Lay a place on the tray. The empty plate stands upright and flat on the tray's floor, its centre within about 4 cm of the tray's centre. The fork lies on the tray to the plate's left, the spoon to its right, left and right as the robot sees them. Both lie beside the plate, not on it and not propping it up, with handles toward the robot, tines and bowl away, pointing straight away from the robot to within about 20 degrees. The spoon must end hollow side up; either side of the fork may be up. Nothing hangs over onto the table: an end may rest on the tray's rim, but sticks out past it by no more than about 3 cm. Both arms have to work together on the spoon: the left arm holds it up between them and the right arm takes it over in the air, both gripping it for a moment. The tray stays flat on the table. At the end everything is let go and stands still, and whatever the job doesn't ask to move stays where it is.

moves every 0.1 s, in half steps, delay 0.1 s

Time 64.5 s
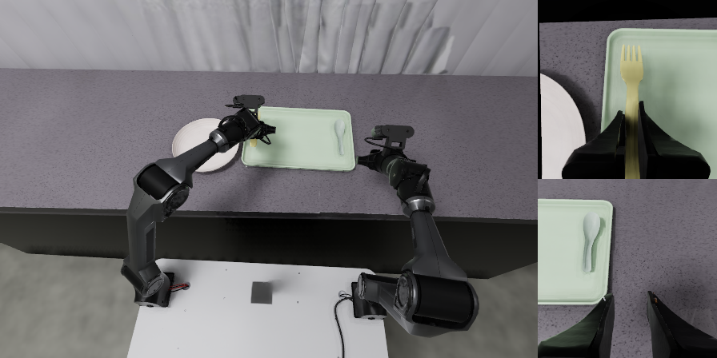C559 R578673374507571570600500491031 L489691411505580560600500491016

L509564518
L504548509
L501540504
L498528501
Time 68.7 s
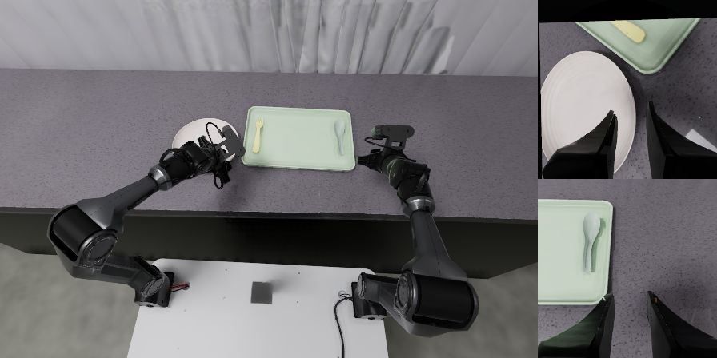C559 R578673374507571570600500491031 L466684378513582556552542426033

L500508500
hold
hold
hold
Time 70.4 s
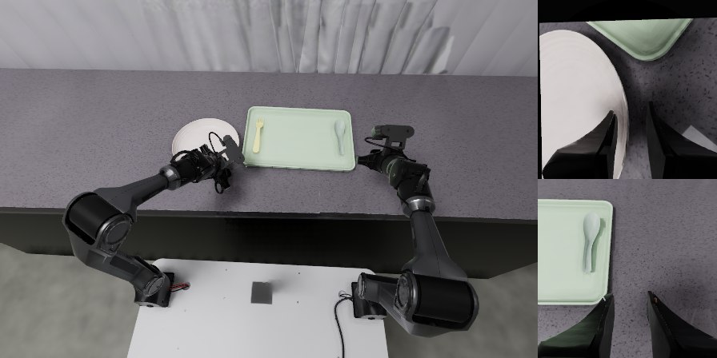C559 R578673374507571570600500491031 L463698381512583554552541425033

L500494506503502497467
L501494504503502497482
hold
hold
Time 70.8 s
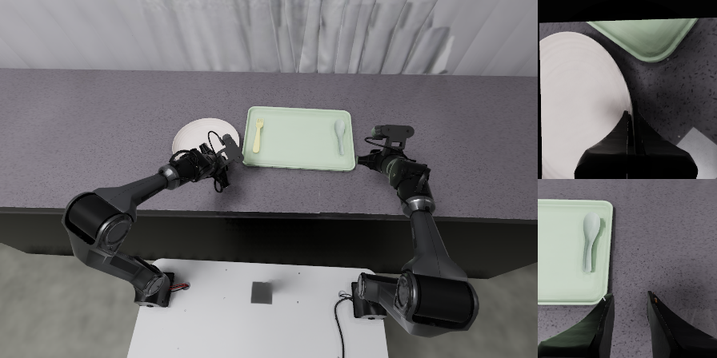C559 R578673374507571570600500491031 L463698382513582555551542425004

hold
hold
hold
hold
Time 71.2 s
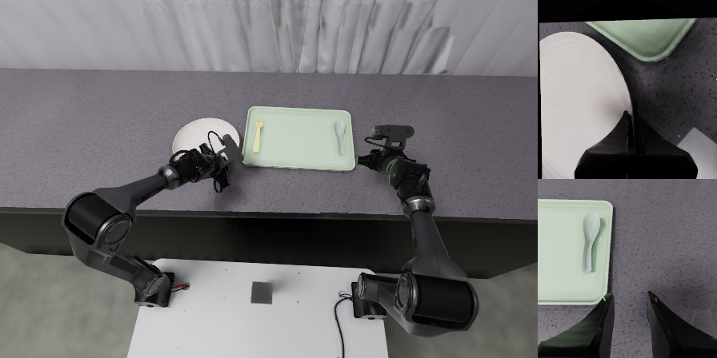C559 R578673374507571570600500491031 L463698382513582555550542425004

hold
L502482499
L500468500
L504444499
L506422500
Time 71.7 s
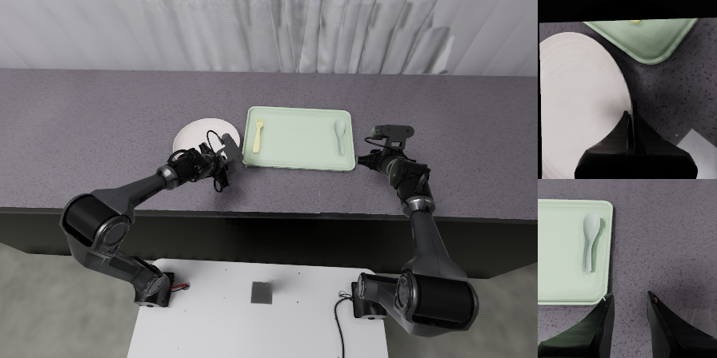C559 R578673374507571570600500491031 L463694382514583554553540425004

L528410503501504502497
L549400506503510503497
L590408503507526504497
L616422501505538505497
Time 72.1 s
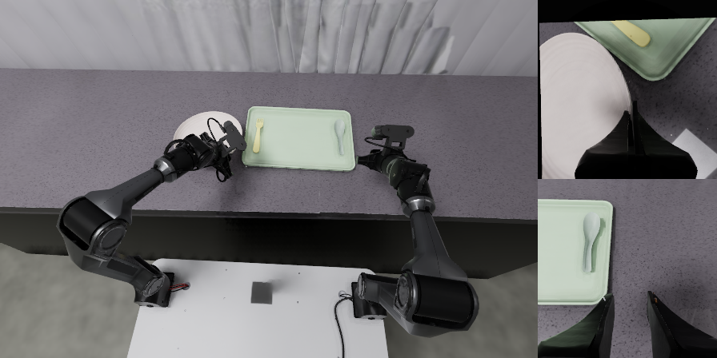C559 R578673374507571570600500491031 L470681382516583554552539424004

L639444501505550505497
L651454502505556505497
L654468505507558504497
L651476508507558504497
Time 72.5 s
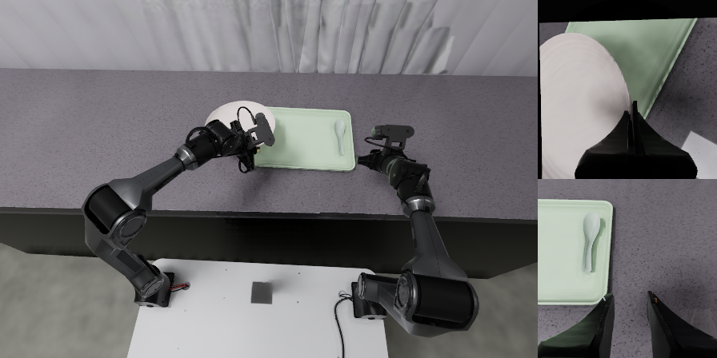C559 R578673374507571570600500491031 L494677383529583547529539413004

L633486509509550502497
L618492510508544500497
L596492510508534498497
L579488508507528496497
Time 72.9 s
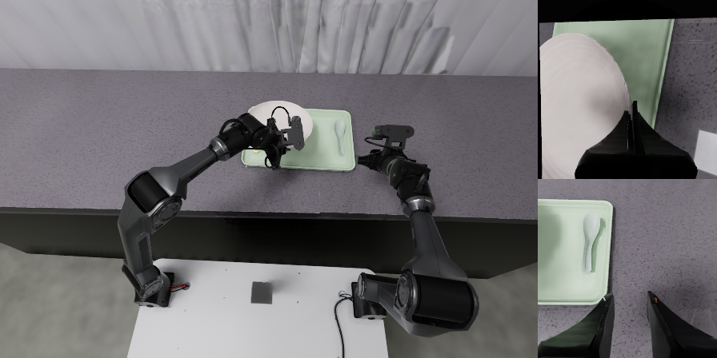C559 R578673374507571570600500491031 L516683386538585537504538408004

L559480505509522496497
L547472504509518494497
L531462500509512494497
L520454497509508494497
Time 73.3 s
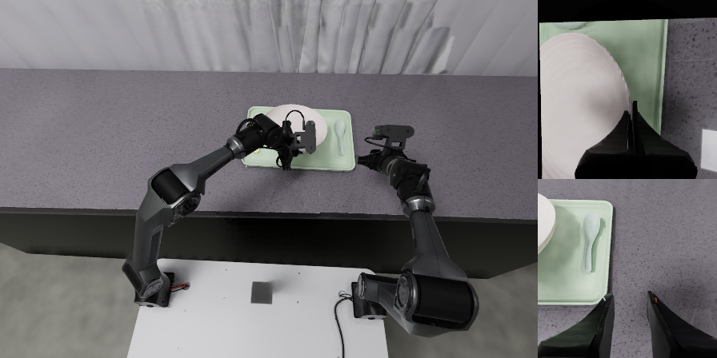C559 R578673374507571570600500491031 L521687387540585534498538407004

L511448495509506494497
L509446496509506494497
L509448496511506493497
L509448496510504491497
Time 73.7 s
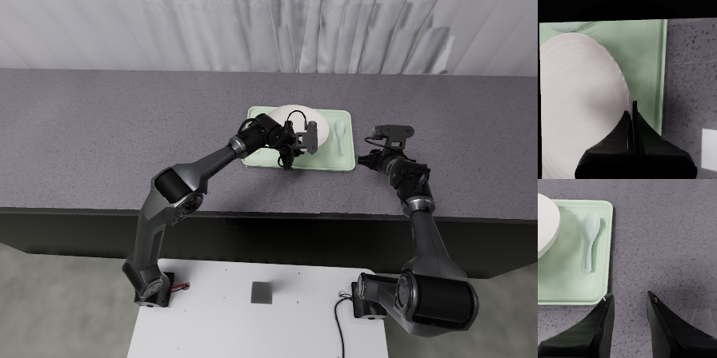C559 R578673374507571570600500491031 L522687387540585534497538408004

L507454496509504494497
L506462498507502494497
L504476499505502495497
L500490500
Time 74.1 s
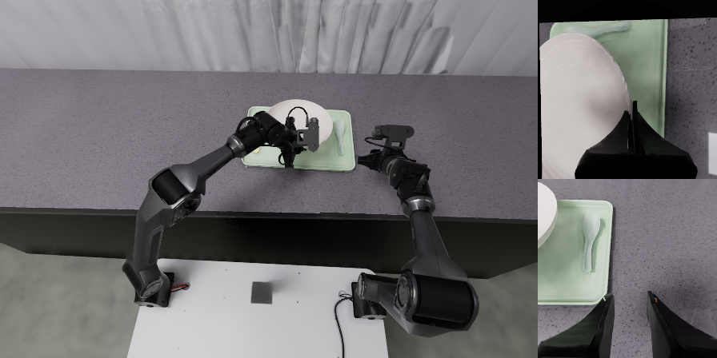C559 R578673374507571570600500491031 L523681386544582536496542409004

hold
L500504500
L500506500
L500506500
hold
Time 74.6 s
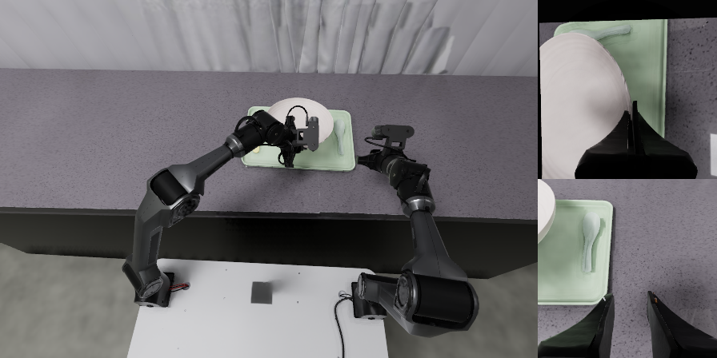C559 R578673374507571570600500491031 L523681386544583536496542409004

hold
hold
hold
L503512505
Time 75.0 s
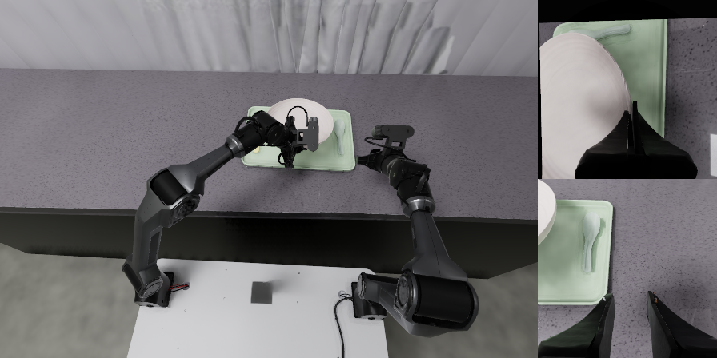C559 R578673374507571570600500491031 L523681386544582536496542409004

L506524509
L509540510
L509558512
L506564509
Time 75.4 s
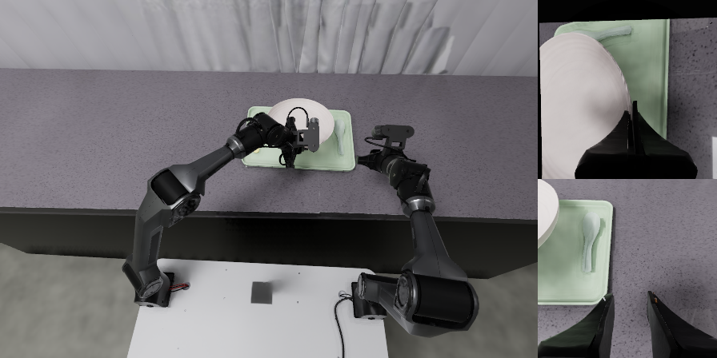C559 R578673374507571570600500491031 L524684387545581537497542409004

L504560507
L502546506
L502534506
L501522504
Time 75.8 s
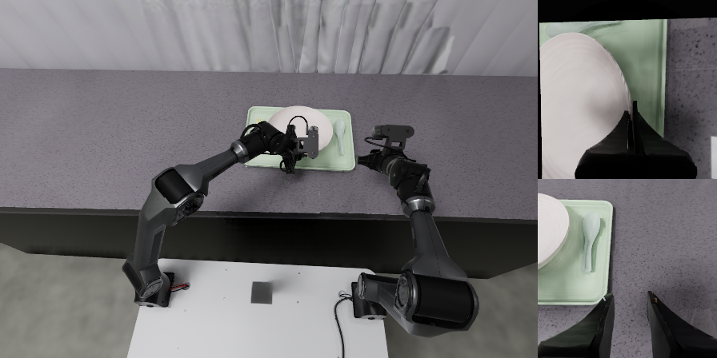C559 R578673374507571570600500491031 L525692387544582536497542409004

L501514504
L501510504
L499510502
L499510502499500502516
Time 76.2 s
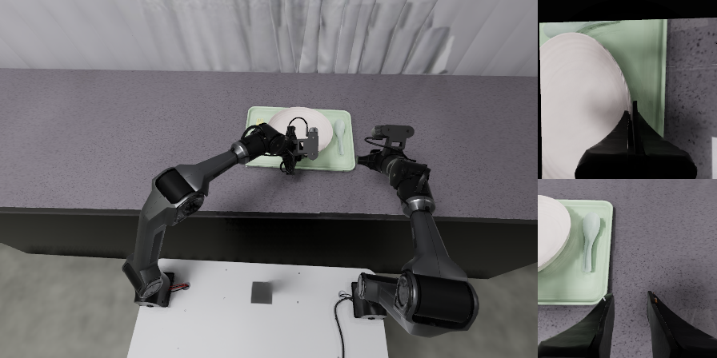C559 R578673374507571570600500491031 L525692387545582536497542409006

L499510502499500502516
L499508502499500502511
L499508502
L499506502
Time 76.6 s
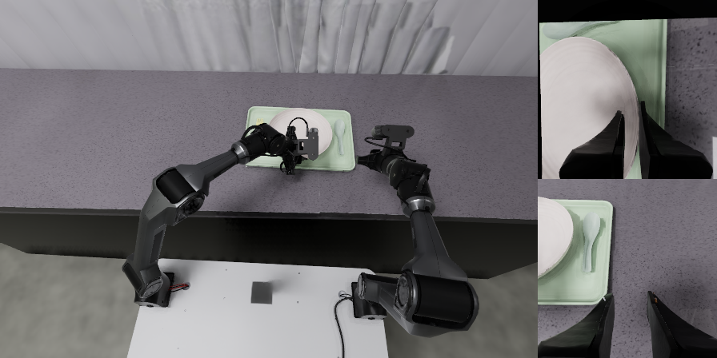C559 R578673374507571570600500491031 L525693388545582536496542409018

L498506501
L498506499
L498506499
L498504499
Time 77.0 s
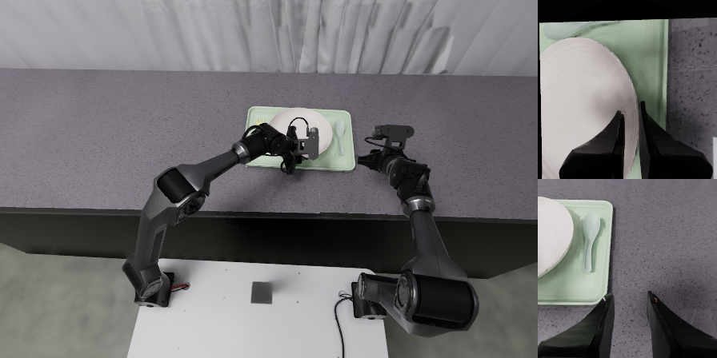C559 R578673374507571570600500491031 L525693388545582536496542409018

L498502499
L497502497
hold
L498490492
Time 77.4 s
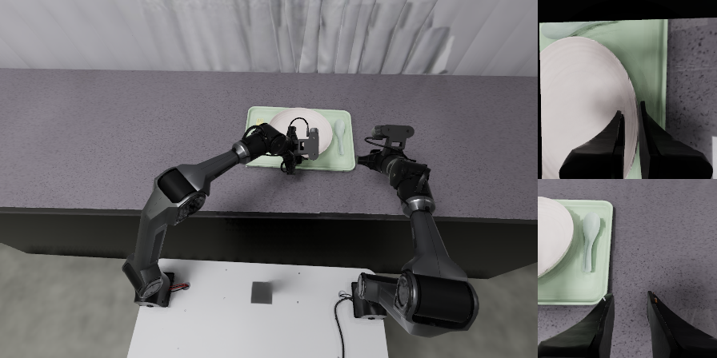C559 R578673374507571570600500491031 L525693388544582536496542409018

L497480488
L497460480
L499438473
L496420460
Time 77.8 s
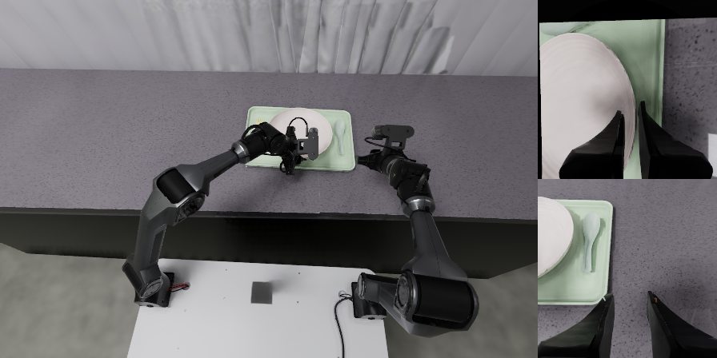C559 R578673374507571570600500491031 L524690386543583535497540409018

L489414451
L475418443502500499508
L460426436500500500508
L453446438500500500508
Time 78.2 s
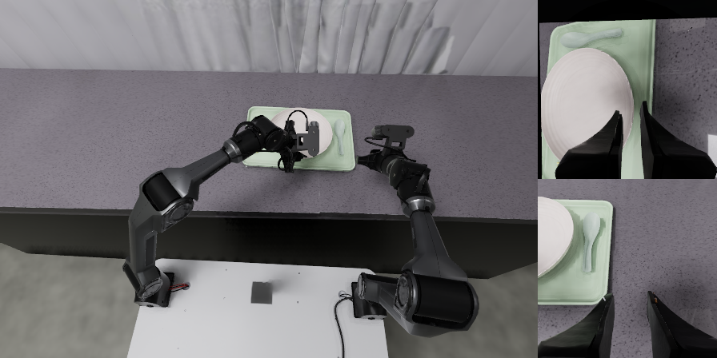C559 R578673374507571570600500491031 L521675379544582537498542409025

L452464444499502502505
L470488464
L487502481
L497512490
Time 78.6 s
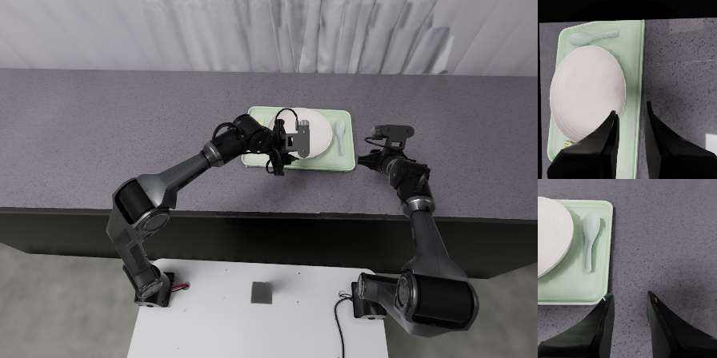C559 R578673374507571570600500491031 L515669373545581537498542409029

L500516492
L502514493
L502512493
L501510496
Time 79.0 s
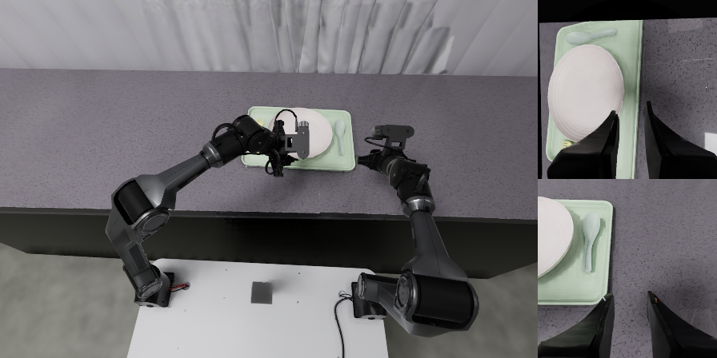C559 R578673374507571570600500491031 L515669372544582536497542409029

L499508498
L500506500
hold
hold
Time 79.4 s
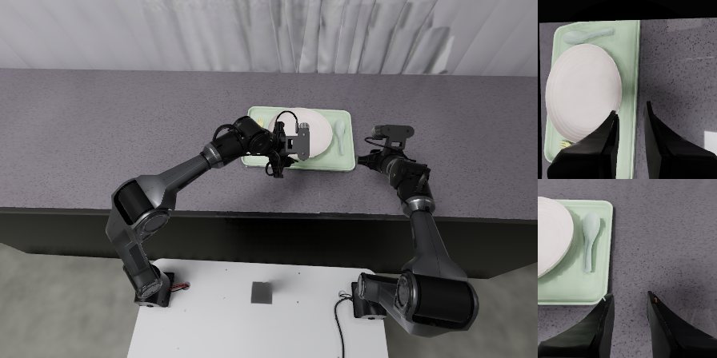C559 R578673374507571570600500491031 L515670372544582536497541409029

hold
hold
hold
hold
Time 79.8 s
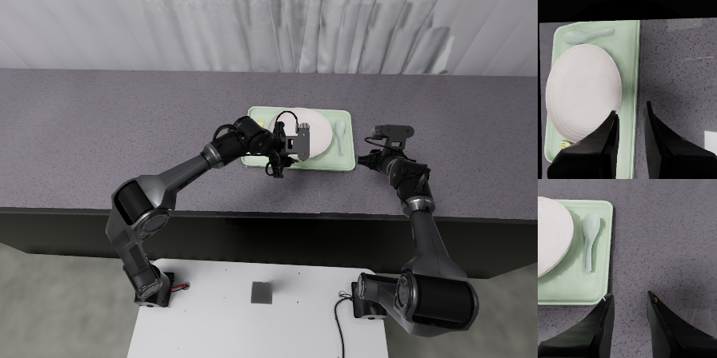C559 R578673374507571570600500491031 L515670372544582536497541409029

hold
hold
hold
hold
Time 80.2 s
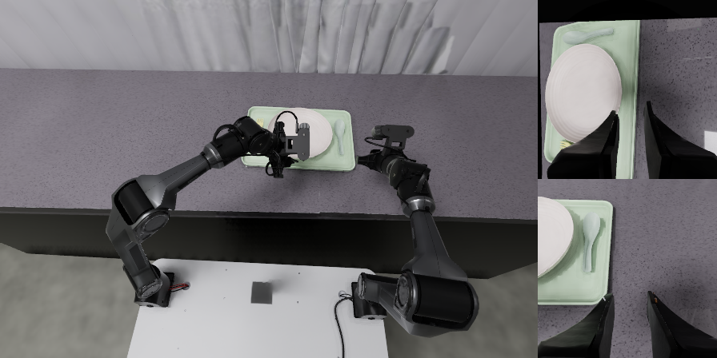C559 R578673374507571570600500491031 L515670372544582536497541409029

hold
hold
hold
hold
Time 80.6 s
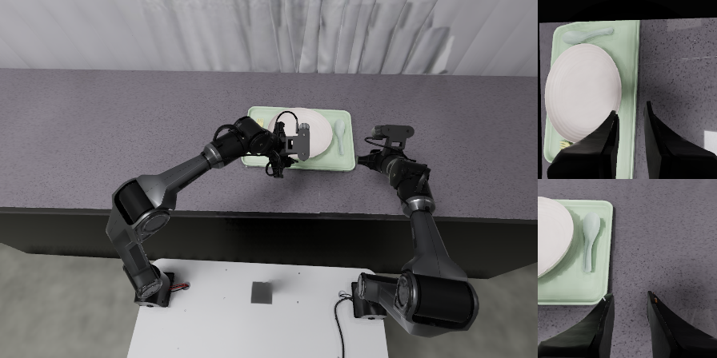C559 R578673374507571570600500491031 L515670372544582536497541409029

done
